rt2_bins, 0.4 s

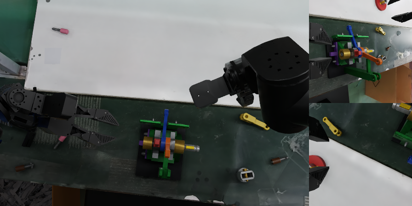R 411 -189 118, 8 -15 -99, 90 44 1, 52. L 267 125 134, -8 -71 -70, -99 11 0, 28. Camera 203 9 893, 18 2 -98, 9 -100 0

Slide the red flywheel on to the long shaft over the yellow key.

0 157 108 125 121 124 149 129 128 128 128 128 128 128 186
